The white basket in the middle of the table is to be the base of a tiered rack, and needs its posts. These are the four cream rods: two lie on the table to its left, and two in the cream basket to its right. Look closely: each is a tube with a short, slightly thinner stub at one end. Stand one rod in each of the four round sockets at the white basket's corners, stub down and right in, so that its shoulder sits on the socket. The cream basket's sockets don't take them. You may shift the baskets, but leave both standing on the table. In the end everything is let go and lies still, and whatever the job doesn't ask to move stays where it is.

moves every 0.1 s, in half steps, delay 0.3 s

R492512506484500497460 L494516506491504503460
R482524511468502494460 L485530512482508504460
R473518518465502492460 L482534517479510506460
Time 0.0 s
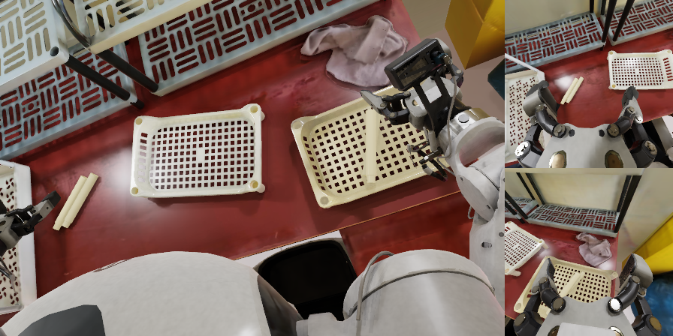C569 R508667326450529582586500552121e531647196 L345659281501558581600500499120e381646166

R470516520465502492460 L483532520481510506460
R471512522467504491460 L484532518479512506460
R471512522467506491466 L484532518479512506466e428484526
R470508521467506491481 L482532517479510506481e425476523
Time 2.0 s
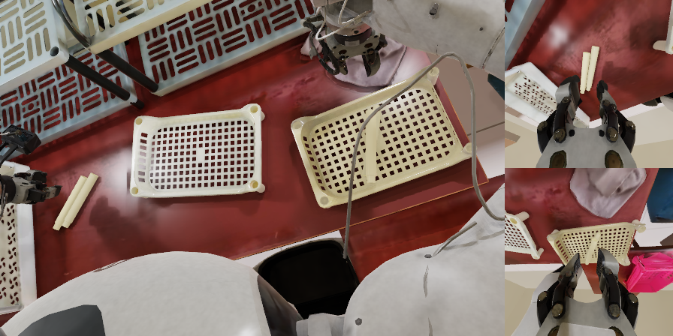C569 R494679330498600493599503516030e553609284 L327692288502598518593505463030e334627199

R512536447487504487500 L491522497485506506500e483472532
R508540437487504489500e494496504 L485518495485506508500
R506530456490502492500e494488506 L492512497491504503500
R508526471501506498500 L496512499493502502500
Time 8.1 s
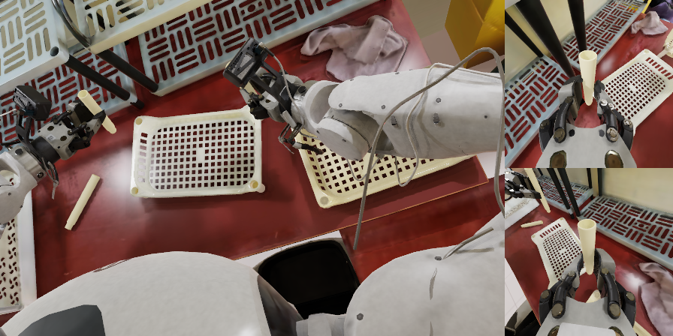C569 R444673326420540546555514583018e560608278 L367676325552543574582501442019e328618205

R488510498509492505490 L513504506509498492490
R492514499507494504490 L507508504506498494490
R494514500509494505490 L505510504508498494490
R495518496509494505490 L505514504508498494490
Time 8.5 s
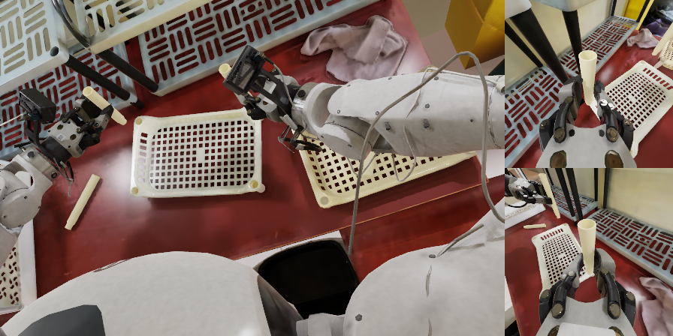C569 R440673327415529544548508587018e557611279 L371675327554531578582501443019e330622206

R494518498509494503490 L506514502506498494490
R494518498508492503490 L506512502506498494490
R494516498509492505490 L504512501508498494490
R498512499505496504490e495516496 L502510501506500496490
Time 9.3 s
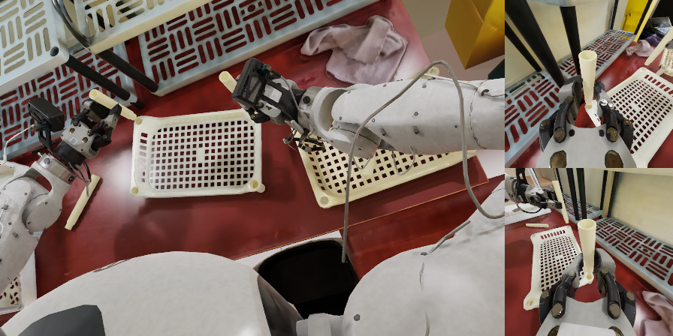C569 R437677327410517540540500592018e553616281 L373678329555519582583500444019e334627207

R502504501
hold
hold
hold
hold
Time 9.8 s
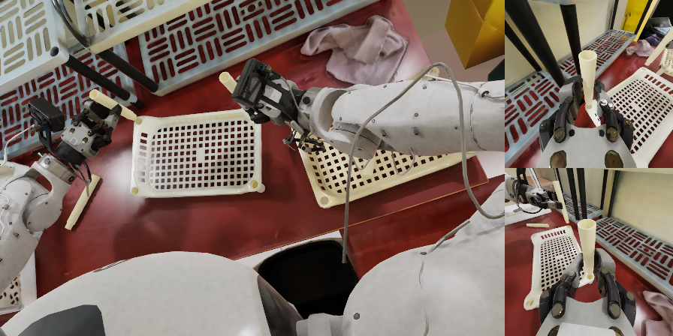C569 R438677327410518539540501592018e553617280 L373678329555519582583500444019e334627208

R503508499 L501508498498500499490
R505514497498500499490 L499514497
R506514496 L499514497496500499490
R502510494 L499512497
R499512496 L498512499
R499512497 L500514500
R499512497 L500514500
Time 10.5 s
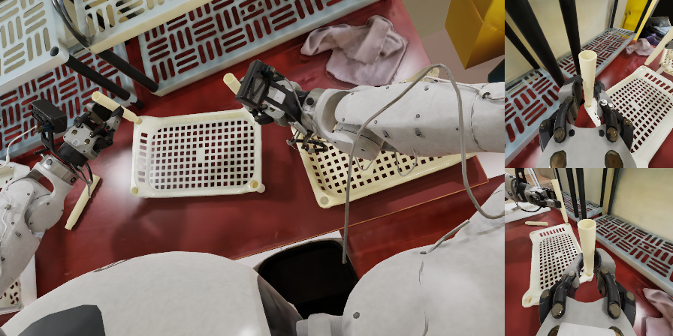C569 R439680327410519540541501591018e553617280 L373681328555520581583499444019e335628208

R497508497 L500508500
R497504497
R497500497
R497500497
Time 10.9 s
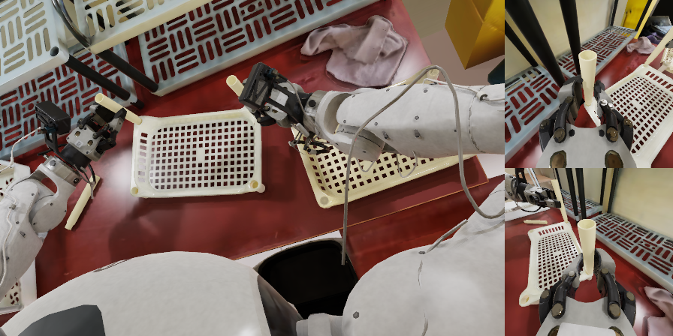C569 R439682327410519540541501591018e553618280 L373683328555520581583499444019e335629209

R497500497
R497500497
hold
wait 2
R498502499497500501490 L500504500
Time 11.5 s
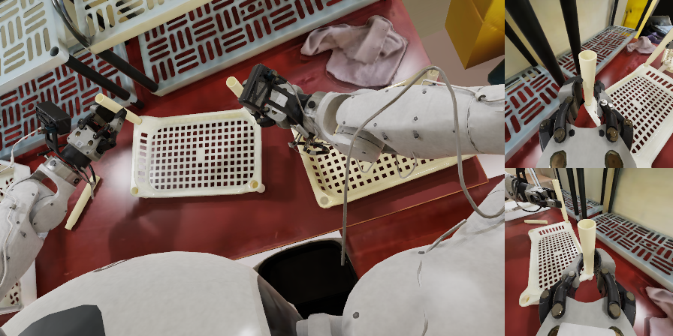C569 R439682327410518539540501592018e552618280 L373683328555520581583499444019e336629209

R498506499 L500506500
R500510500 L500510500
R500512500 L498512499
R500512500 L499512497
R500506500 L501506498
L500502500
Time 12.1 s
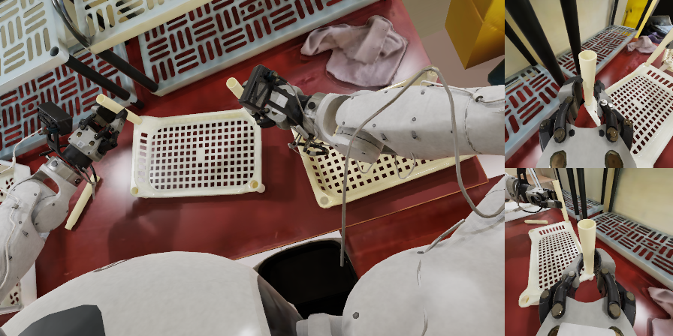C569 R439684327410518539540502591018e552619280 L373685328555520581583499444019e336630209

hold
hold
R501506498 L500508500
R500514500 L500516500
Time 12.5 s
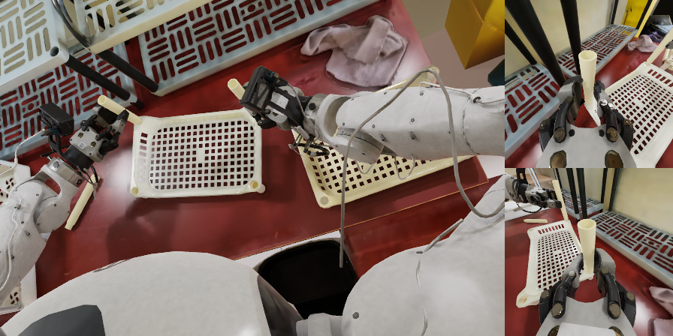C569 R439684327410518539540502591018e551620280 L373685328555520581583499444019e337630210

R500514500 L500514500
R501508498 L500508500
R501502498500500500514 L498502499500500500514
R503502499500500500512 L497500497499500502511
R522498491500500500509 L486498478499500502508
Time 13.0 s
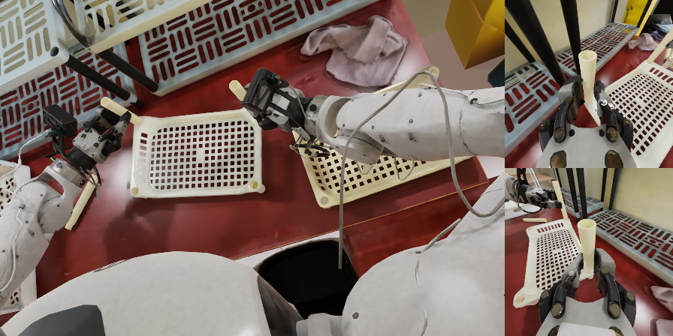C569 R439686327410518539540502591018e551620280 L373687328555520581583499444019e337631210

R544496481 L474496459
R549500479506492487500 L467502455490500505500
R544504481510480476500 L467506461480500510500
R539498490513476475500 L469506466477502513500
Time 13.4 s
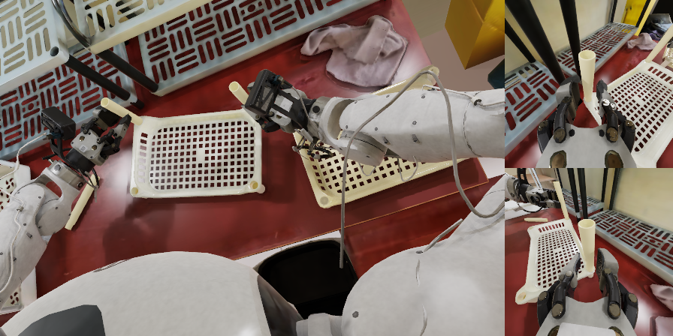C569 R441686325410518539540502592029e552619280 L372687326555520581583499444028e336629208

R539496496515478475500 L470508469478504514500
R536498493513478473500 L471508473478502514500
R536498493513478473500 L469508479478500514500
R534498494515478475500e522478484 L471508480478502514500
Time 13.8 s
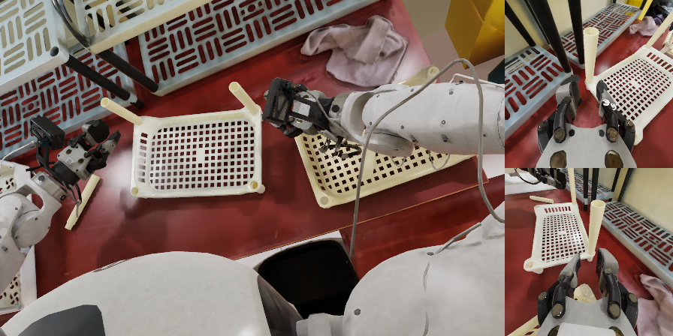C569 R450687320409530527526491596029e558613277 L365689318554535577582497443028e331623203

R534500494515478473500e518482485 L471510480478502514500
R534500494513478473500 L469510479478500514500
R532496494515478475500 L471510480478500516500
R531496496515478475500 L471508480480500516500
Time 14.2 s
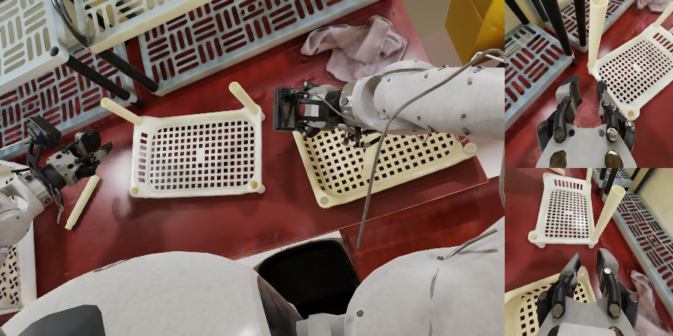C569 R458689317413548514503477597029e563607275 L358692312549554568582496443028e327617201

R532500494513478473500 L473508480480500514500
R531498496515478473500 L471510480478500514500e498496499
R532498494515478475500 L471508480478500514500
R532500494515478475500 L473506480478498514500
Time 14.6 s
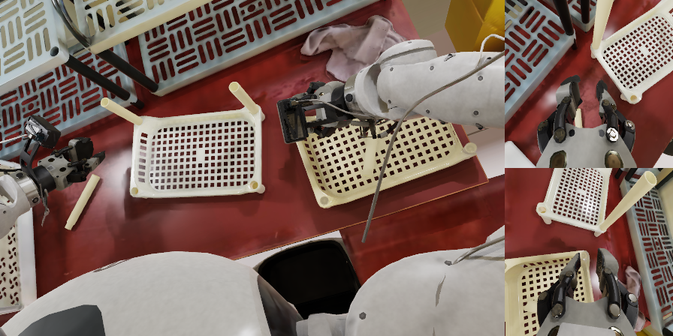C569 R465690314423564505481470593029e565603274 L352695307542570558583496444028e325613201

R532500494515478473500 L475506479478498514500
R532498494515478473500 L473504480480500514500
R530498493515478475500 L471506480480500514500
R532500492515478475500 L473506478478498514500
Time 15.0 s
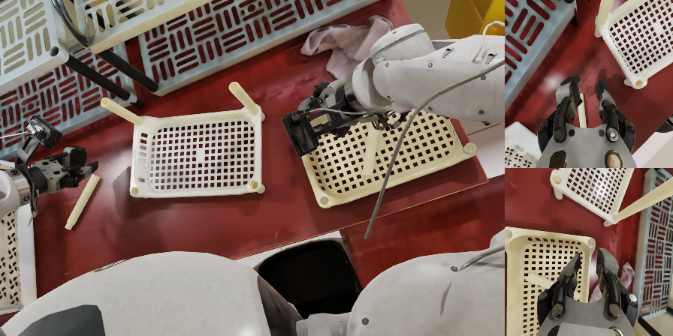C569 R472691312437577499459467585029e566600273 L346697303534582545584495445028e325612202

R532500492515478473500 L473508478478498514500
R530500491515478475500 L475506479480498514500
R530500491515476475500 L475506479478498514500
R532502492515476475500 L477506480478498514500
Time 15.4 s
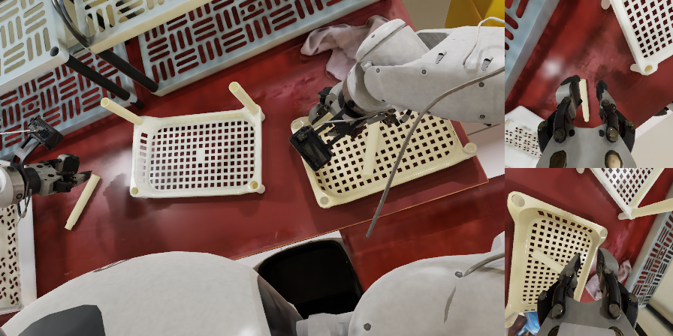C569 R478692310451587498441468575029e566599273 L341699298526591533584496446028e325611204

R530502493515476475500 L479508480478498514500
R530504491515476475500 L480508478478498514500
R527506490515476475500 L481508481480498514500
R527510490515476475500 L481510481480498516500
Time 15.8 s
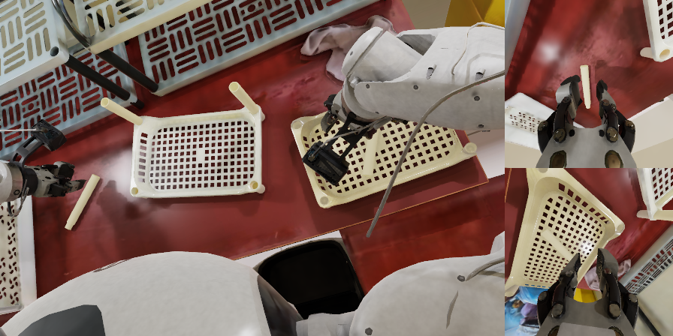C569 R486694308471596501422476558029e566598273 L335701292514598516585496448028e325612208

R524514491514474477500 L482512479478498516500
R522518492513476479500 L487514483479498512500
R517518493512478483500 L489514490484498511500
R513516492509482486500e483486524 L492512493488498511500
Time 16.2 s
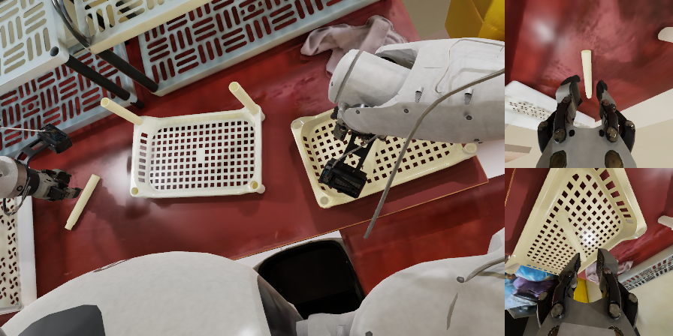C569 R493696306488599508410486540029e565597275 L331703288503600501586498450028e327614213

R508514496506486489500e480482527 L496512494489498507500
R503510503505490491500 L497512495492498506500
R503508505507492492500 L497510497494500506500e501490522
R503508503506492494500 L497510497492500506500e501486523
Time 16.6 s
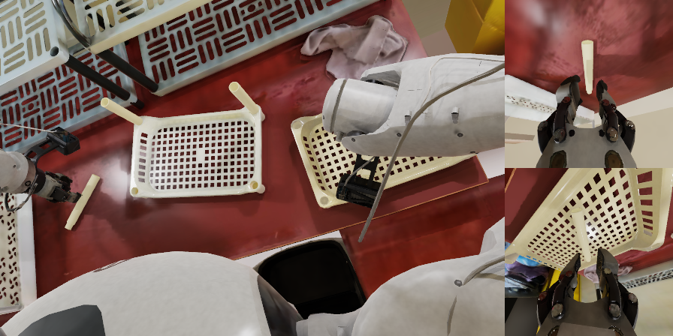C569 R496700304497599513404494527029e563597278 L330706286496599491587499451028e329615218

R505512497504490493500e479484525 L494508498492500506500
R503512497503490492500e473478529 L497508497494498504500
R503504503504494495500 L499506497
R500500506 L497504497
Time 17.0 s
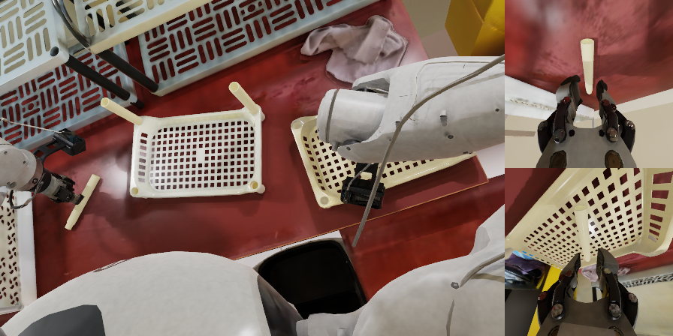C569 R496703304502599517402498522029e560596281 L329708285492599485587500451028e330615222

Re494492506 L498502499e497490508
Re494492506 Le497490508
R501496504 L496498499
R501498504 L496498499
